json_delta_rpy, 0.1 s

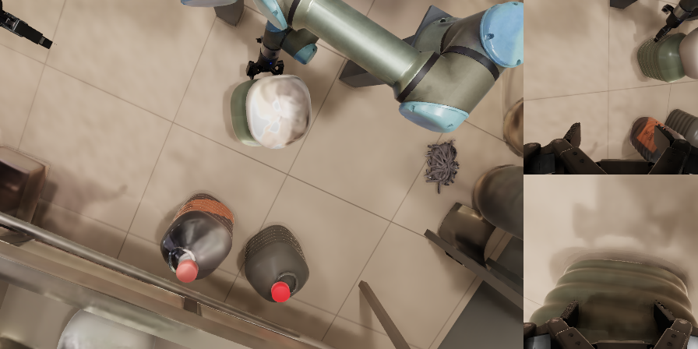R -210 60 115, -57 -11 -82, 46 -86 -20, 87. L -402 621 637, -18 -41 -89, 1 -91 42, 87. Camera -314 85 1531, -18 -14 -97, 43 -90 5

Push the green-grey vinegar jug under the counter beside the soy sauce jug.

{"right": {"position": {"x": 3.5, "y": 0.3, "z": -2.0}, "rotation": {"roll": 0.1, "pitch": -0.4, "yaw": 0.0}}}
